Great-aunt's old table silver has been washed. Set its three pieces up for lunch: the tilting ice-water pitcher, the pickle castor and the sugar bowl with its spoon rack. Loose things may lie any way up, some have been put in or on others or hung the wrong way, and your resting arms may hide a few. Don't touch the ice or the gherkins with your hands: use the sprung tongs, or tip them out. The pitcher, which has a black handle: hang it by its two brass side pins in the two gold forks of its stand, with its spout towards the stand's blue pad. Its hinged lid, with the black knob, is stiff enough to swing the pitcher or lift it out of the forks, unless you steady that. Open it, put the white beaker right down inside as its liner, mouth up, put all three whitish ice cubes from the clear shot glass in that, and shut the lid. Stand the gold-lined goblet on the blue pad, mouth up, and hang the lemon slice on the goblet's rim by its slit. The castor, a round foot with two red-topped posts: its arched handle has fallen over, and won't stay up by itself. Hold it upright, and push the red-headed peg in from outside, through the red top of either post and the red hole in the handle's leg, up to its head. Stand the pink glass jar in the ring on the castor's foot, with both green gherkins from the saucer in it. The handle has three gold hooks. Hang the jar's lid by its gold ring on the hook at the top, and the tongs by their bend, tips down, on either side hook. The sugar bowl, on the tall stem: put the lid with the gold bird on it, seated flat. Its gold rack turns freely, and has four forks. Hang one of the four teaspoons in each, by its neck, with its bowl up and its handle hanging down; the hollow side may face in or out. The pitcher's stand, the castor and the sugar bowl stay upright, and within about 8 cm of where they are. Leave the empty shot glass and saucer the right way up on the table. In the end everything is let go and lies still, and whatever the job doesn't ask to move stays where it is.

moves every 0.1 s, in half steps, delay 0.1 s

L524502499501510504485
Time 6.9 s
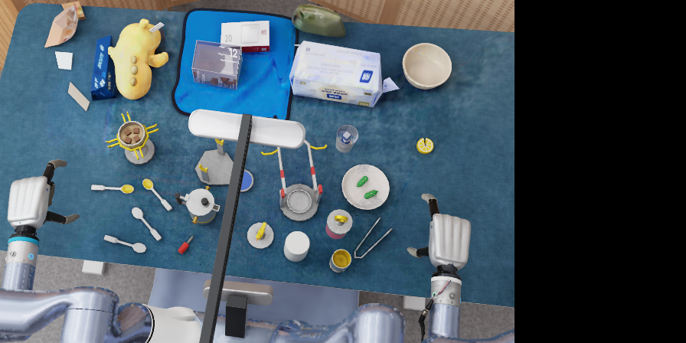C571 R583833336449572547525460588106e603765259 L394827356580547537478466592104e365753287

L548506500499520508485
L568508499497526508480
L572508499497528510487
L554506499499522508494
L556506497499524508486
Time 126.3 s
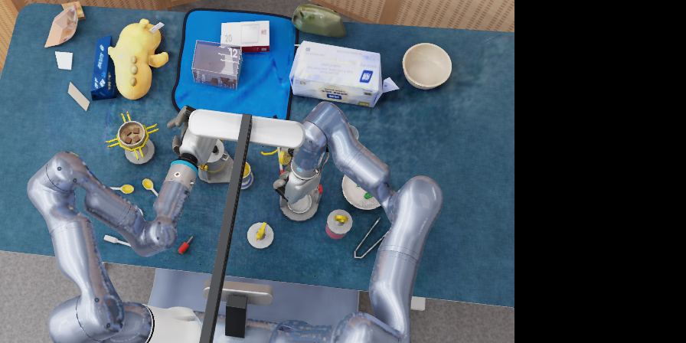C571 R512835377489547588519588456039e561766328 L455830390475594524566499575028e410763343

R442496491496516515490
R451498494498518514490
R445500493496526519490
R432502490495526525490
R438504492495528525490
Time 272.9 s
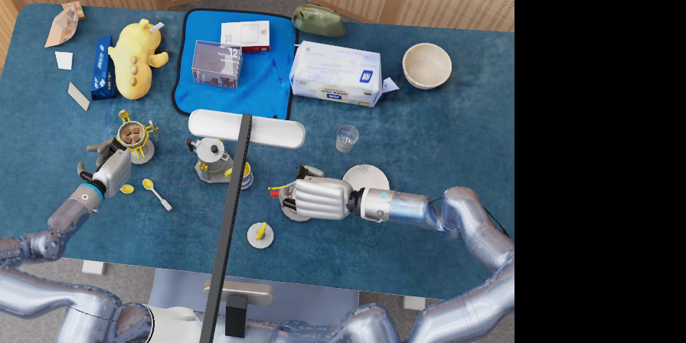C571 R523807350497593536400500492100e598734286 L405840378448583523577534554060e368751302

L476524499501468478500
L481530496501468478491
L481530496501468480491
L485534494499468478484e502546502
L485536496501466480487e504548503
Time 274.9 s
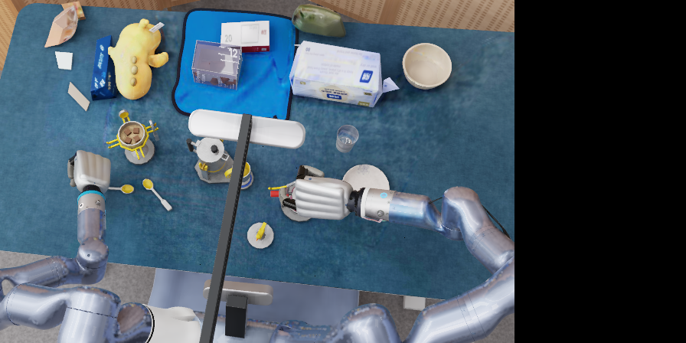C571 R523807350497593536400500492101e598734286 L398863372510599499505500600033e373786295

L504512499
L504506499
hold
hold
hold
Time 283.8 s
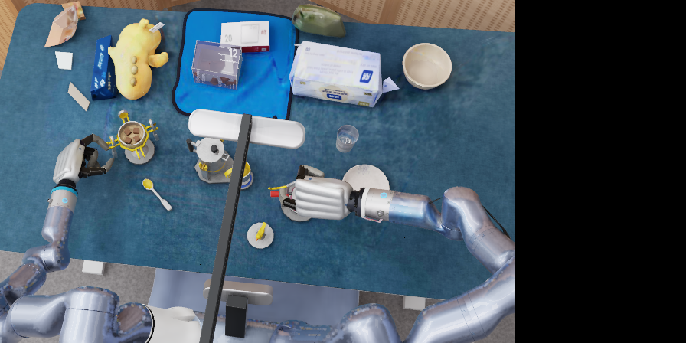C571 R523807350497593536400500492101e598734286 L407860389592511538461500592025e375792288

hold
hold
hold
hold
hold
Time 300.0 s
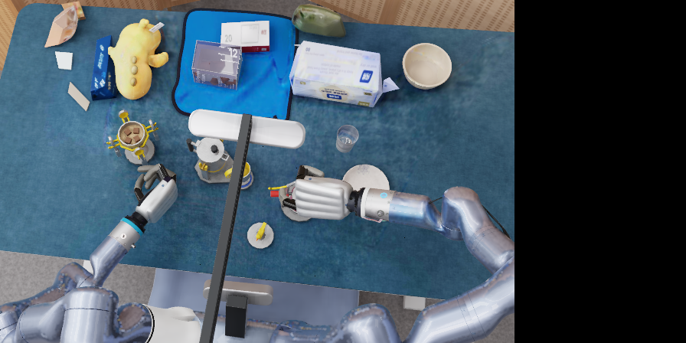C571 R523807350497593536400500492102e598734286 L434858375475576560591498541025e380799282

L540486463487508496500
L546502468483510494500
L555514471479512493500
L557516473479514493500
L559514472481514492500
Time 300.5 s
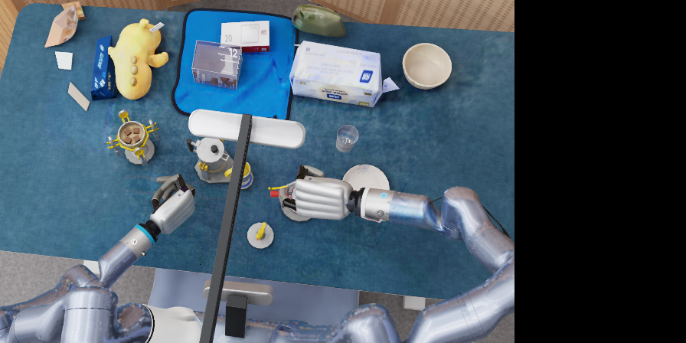C571 R523807350497593536400500492102e598734286 L446857366485585550595497533025e377796281

L561512472481516492500
L563510472481516492500
L561506470481516494500
L562504466481516494500
L557502471483514494500
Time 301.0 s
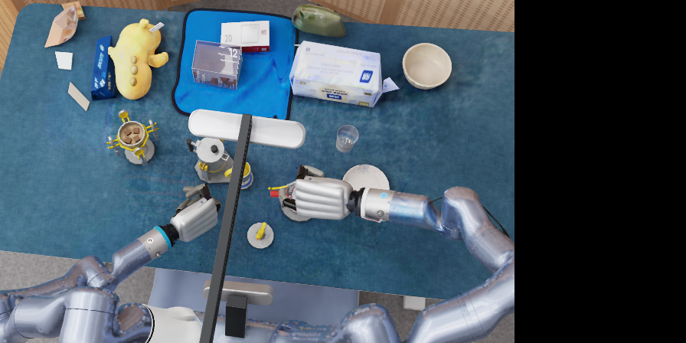C571 R523807350497593536400500492102e598734286 L462860359497593536598496520025e377795288

L557500471483514494500
L562498468481516494500
L545496476485512496500
L542496479486512498500
L547496476482512498500
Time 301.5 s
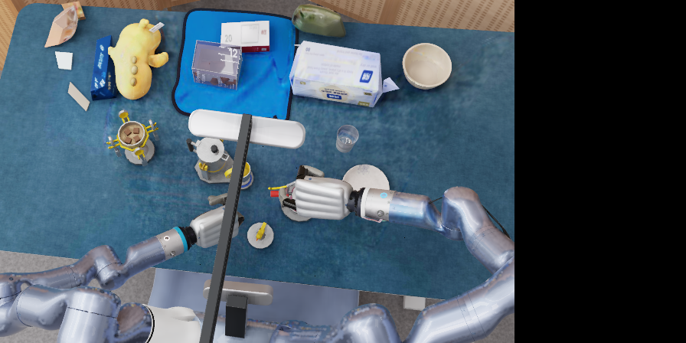C571 R523807350497593536400500492102e598734286 L475860351504598522599493509025e379795296

L552490477480512501500
L550490480478512503500
L544488482480512503500
L540488485480510503500
L535490488480508504500
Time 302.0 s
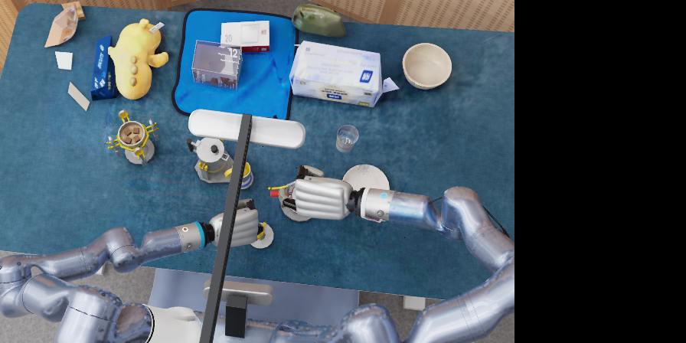C571 R523807350497593536400500492102e598734286 L487858345504600503600496500026e382796304

L533490488482508504500
L519494494490506503500
L518498496492504503500
L517500494490504503500e519504520
L516498498492504501500
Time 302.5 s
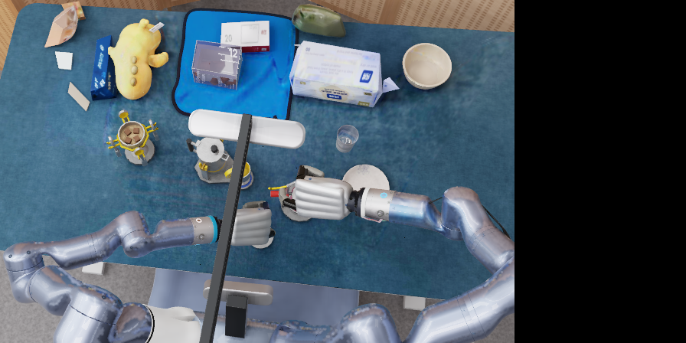C571 R523807350497593536400500492102e598734286 L493857342501600491600499494026e387796311

L512502498494502501500
L510506499494502503500
L512508498494502503500
L508504503
L506506501
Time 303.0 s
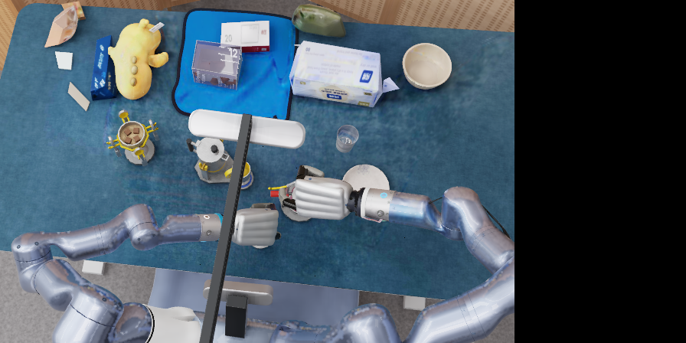C571 R523807350497593536400500492102e598734286 L496858341499599485600500492026e390796315

L504508501496500501500
L504508499e506490517
L502504502
hold
hold
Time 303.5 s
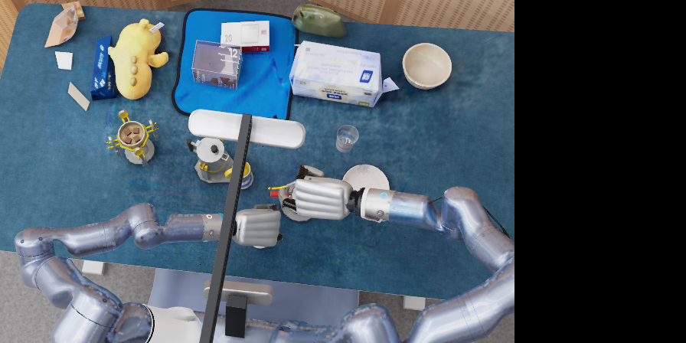C571 R523807350497593536400500492102e598734286 L497859341499599483600500491026e391796317

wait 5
L502510498
L502518498
L503520496
L504518498
L504516498
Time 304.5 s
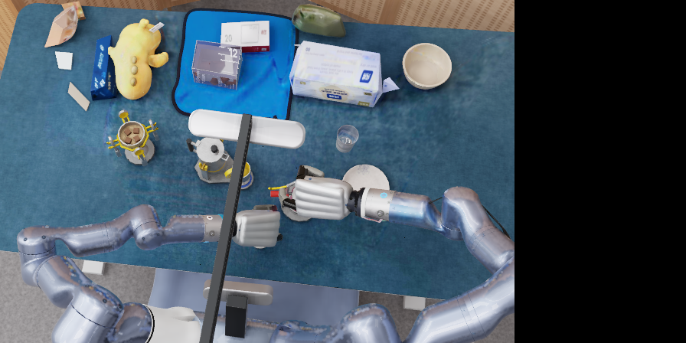C571 R523807350497593536400500492102e598734286 L497863341498599484600500492026e392795318

L502516498
L500510500
L500510500
L500510500
L500512498
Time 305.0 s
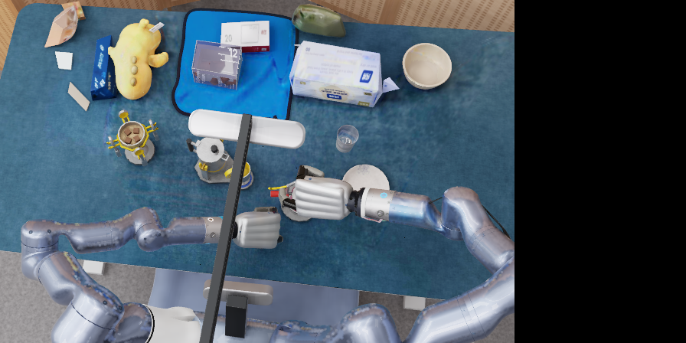C571 R523807350497593536400500492102e598734286 L497866341499599483600500492026e393794321

L500510500500500500485
L502508502500500500485
L500504502500500500478
L500500500500500500486e506484517
L500500500500500500491e506488513
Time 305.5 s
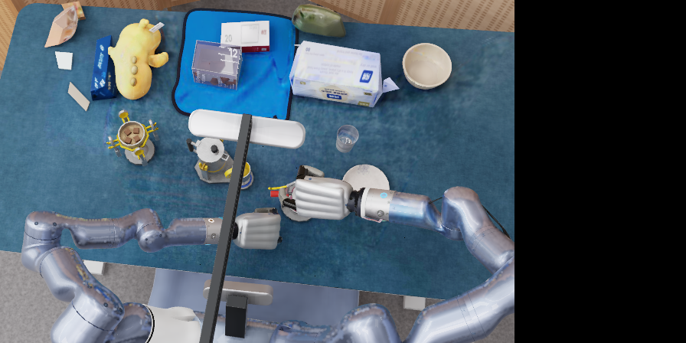C571 R523807350497593536400500492102e598734286 L497868341498599484600500491013e395792324

L502500498496498499491
L500500500498500500491
hold
hold
hold
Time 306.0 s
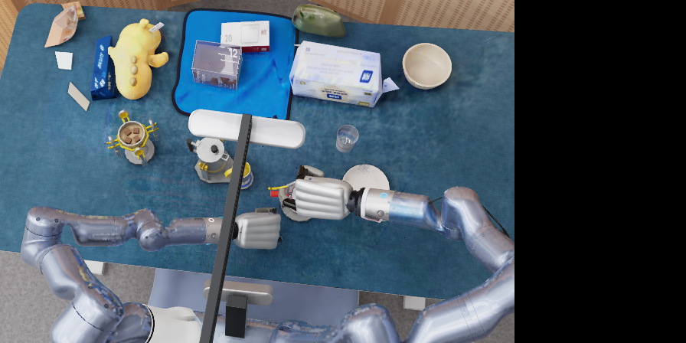C571 R523807350497593536400500492102e598734286 L498868341498598483600500492013e396790326

hold
L498482502
L494464503
L468450516500494500491
L439448530500488502491
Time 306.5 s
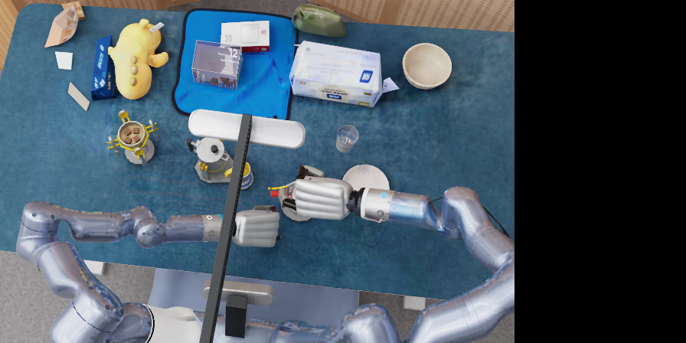C571 R523807350497593536400500492102e598734286 L495862342499599483600500492013e392786326

L430458535499488504491
L438466532499490504491
L440470532501492504491e445516432
L460482519
L462480519498492500491e475504463
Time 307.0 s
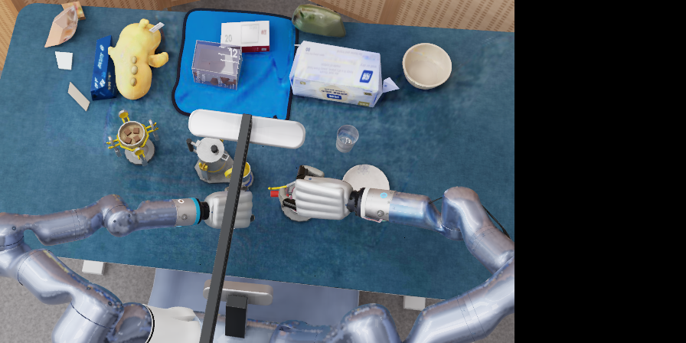C571 R523807350497593536400500492102e598734286 L480854350496599483600504500013e381779319

L457472528498490500491e477480479
L447466541500488502491
L467478522498492500491
L467478524500494500491
L458470532500492500491
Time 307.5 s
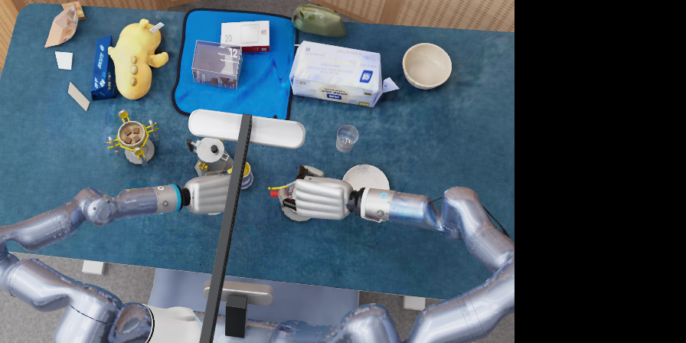C571 R523807350497593536400500492102e598734286 L470848357497598483600505507013e376777312

L449464545500486502491
L467476528500492502491
L470476530502492500491
L462470535500490500491
L452464548502486502491
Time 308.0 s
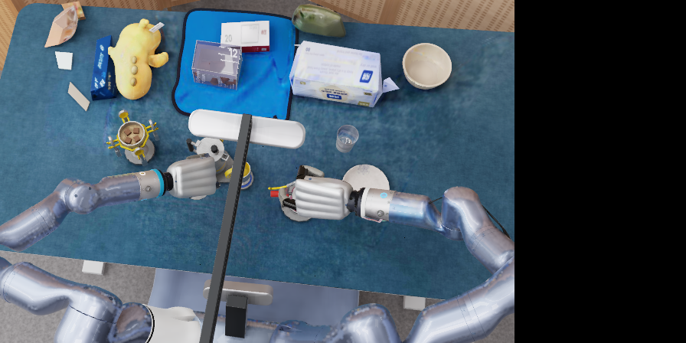C571 R523807350497593536400500492102e598734286 L460842365497599483599506515013e373774308

L470476530502492500492
L469478528502492500492
L462472535500490500492
L457468544502488500492
L457470542502488500492
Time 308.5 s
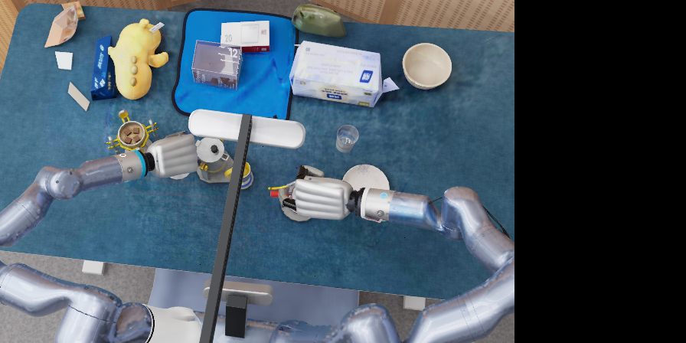C571 R523807350497593536400500492102e598734286 L451835375498599485597506524013e371770307

L455472542500486500492
L468478532500490500492
L469482528500492498492
L462482531502492498492
L456484538501488496492
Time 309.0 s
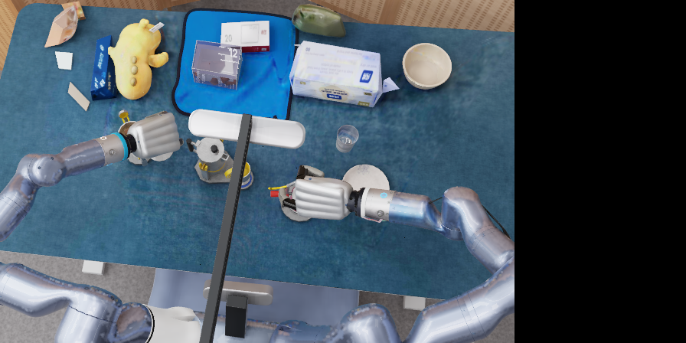C571 R523807350497593536400500492102e598734286 L440829384499599485594506533013e370768306

L461490529499490496492
L465496525498492496492
L465498523497492494492
L470500520499492494492
L474500517499492494492
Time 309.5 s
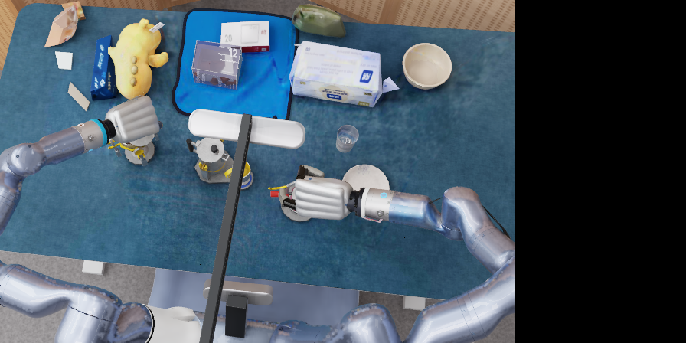C571 R523807350497593536400500492102e598734286 L430828392503599485591503541013e370770306

L485502508
L489502507
L487502510500498498492
L489500509
L493500507500498498492
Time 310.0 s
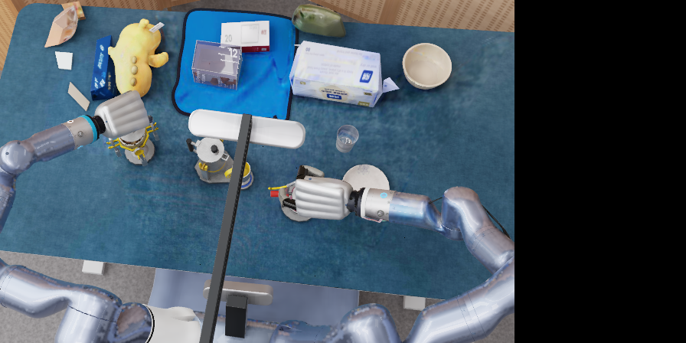C571 R523807350497593536400500492102e598734286 L425829395506599485590502544013e371772305

L493500507
L493500509500498498492
L499500504
L500504502
L500508502
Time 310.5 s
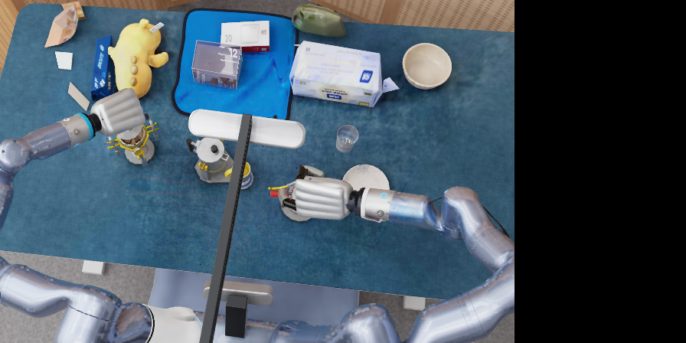C571 R523807350497593536400500492102e598734286 L423830396506599485589501546013e371773306

L500508502
L502504500
hold
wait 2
L504510499500498498492
L502520500
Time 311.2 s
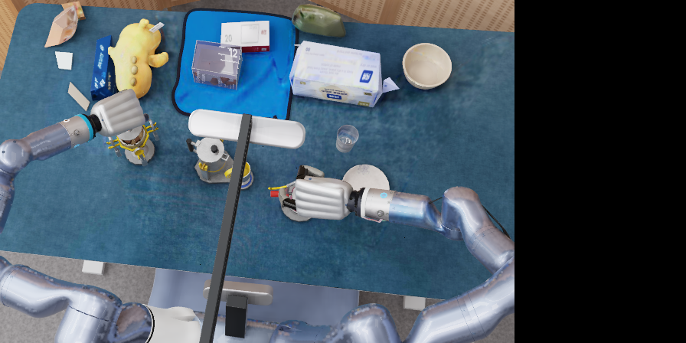C571 R523807350497593536400500492102e598734286 L423831396507599485589501546013e372774306

L500524498
L500524498
L500516498
L500514500
L498514500
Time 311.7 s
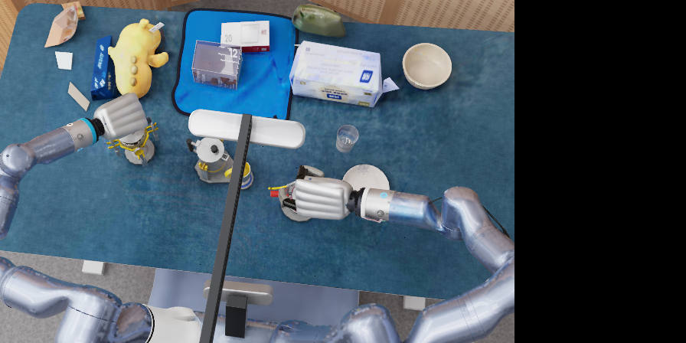C571 R523807350497593536400500492102e598734286 L423835396508599485589500546013e373777306

L500512500
L500512498
L500514498
L500510498
L498506500500500498514
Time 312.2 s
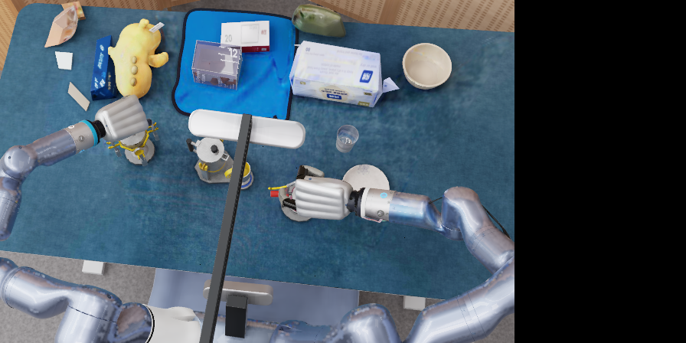C571 R523807350497593536400500492102e598734286 L424838396508599485589500546013e373779306

L498502500500500498509
L502500500500500498505
hold
hold
hold
L500496498500500500517
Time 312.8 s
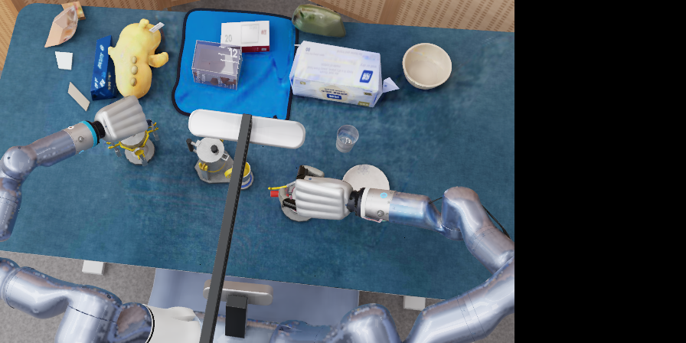C571 R523807350497593536400500492102e598734286 L423839396508598485589500546013e374780306

L500492498500500500517
L500494498500500500511
L498498500500500500505
hold
hold
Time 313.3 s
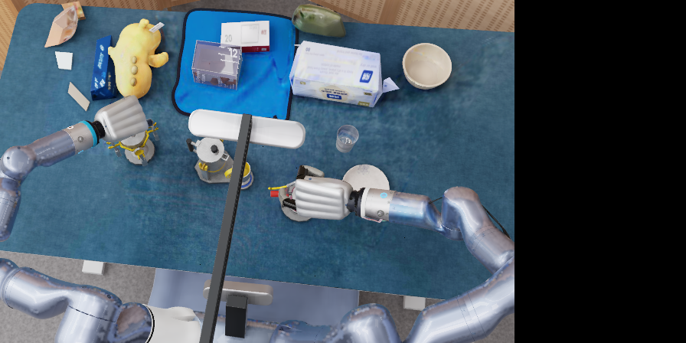C571 R523807350497593536400500492102e598734286 L423838396509598485589499546026e373779306

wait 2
R502500514 L497476504500500502511
R504500528 L497452508500500502511
R504500534 L491438511502500500515
R502500532 L483440510502500500512
R502502528 L465464510500500500515
R503502526 L453486510500500500512
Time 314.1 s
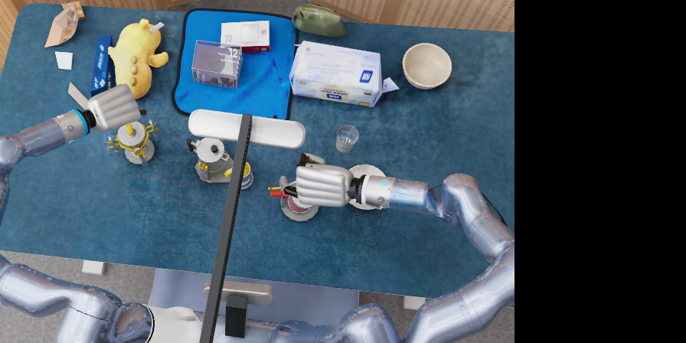C571 R524807357497593536400500492102e597736290 L420827398508599485589500547043e372772306

R503502524 L452498504498500500515
R503500522 L458498503500502498512
R502500518 L462498505500502500516
R502502518 L468500502498500498513
R500502516 L472500504500500500516
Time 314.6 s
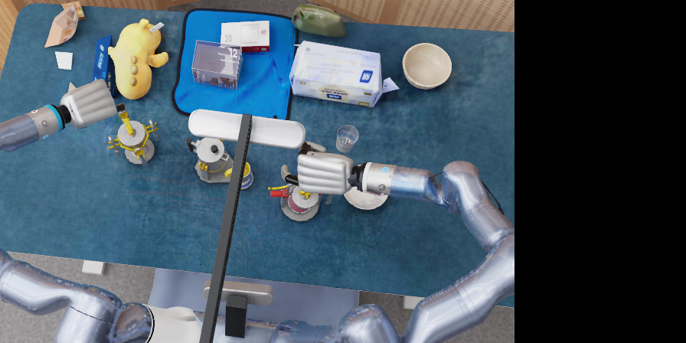C571 R525807363497593537400500492102e596737294 L408826400508599485589500546062e372772308

R500502514 L472500504500500500512
R501500508 L476500503500500500515
L480498503500500498512
L488498502500500498508
L492500501500502500512
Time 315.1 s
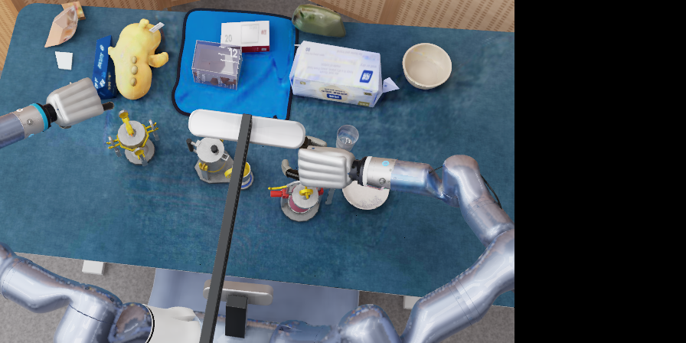C571 R525807365497593537400500492102e596738295 L401826400508598485588500547080e373771311

L492500501500502500512
L490500501500500500508
L490500501500500500512
L488500502500500500511
L492498503500500500507
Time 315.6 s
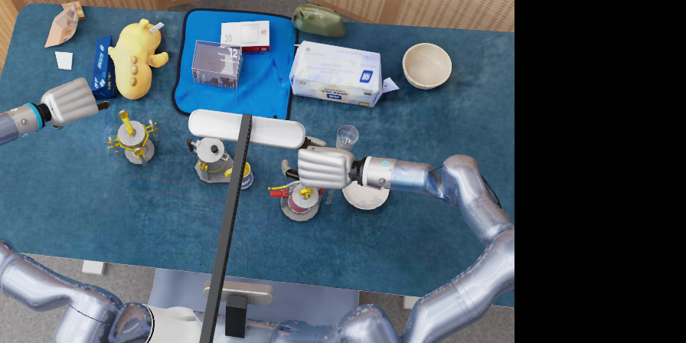C571 R525807365497593536400500492102e596738296 L398826401508599485589500547094e374771312

hold
hold
hold
hold
hold
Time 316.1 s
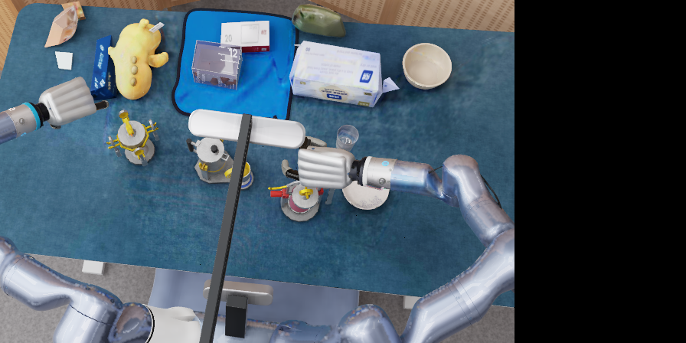C571 R525807365497593536400500492102e596738296 L398826401508599485589500547096e374771313

hold
hold
hold
hold
hold
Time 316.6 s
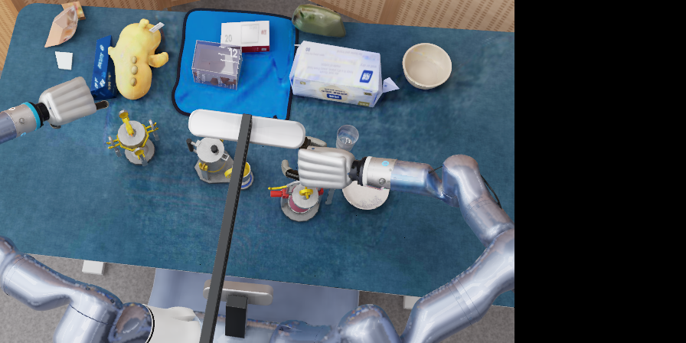C571 R525807365497593536400500492102e596738296 L398825401508599485589500546096e374771313

hold
hold
hold
hold
hold
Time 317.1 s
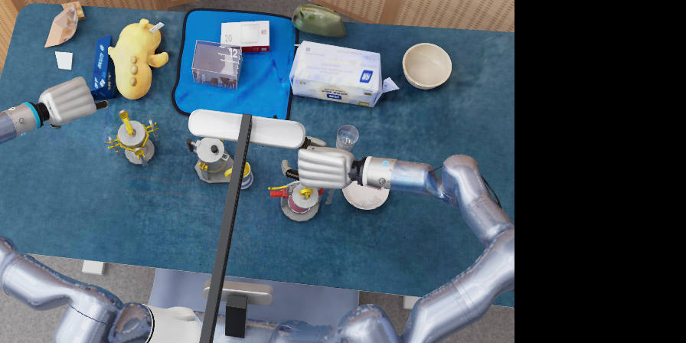C571 R525807365497593536400500492102e596738296 L398825401508599485589500546096e374771313

done
